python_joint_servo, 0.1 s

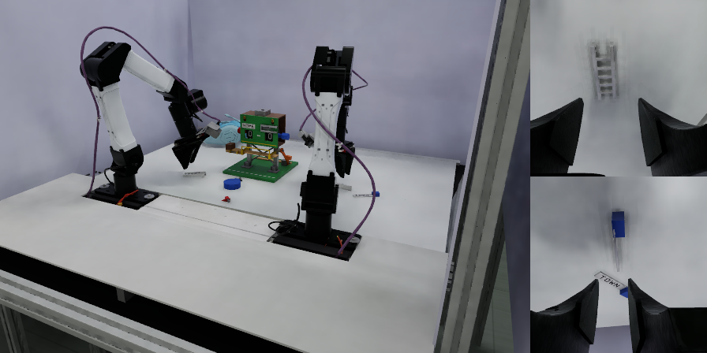R joints 11 110 81 -62 -1 -65, 335 -266 58, -1 2 -100, 97 -24 -2, 30. L joints -15 78 46 -47 18 57, 219 223 51, 10 -34 -93, -96 -29 1, 58. Camera -878 -591 513, 84 41 -36, 44 -90 0
right.servo_j([0.194, 1.916, 1.413, -1.074, -0.018, -1.126])
right.gripper.move(0.030)
left.servo_j([-0.255, 1.360, 0.808, -0.826, 0.318, 0.991])
left.gripper.move(0.058)

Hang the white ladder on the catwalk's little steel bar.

right.servo_j([0.199, 1.922, 1.416, -1.065, -0.001, -1.148])
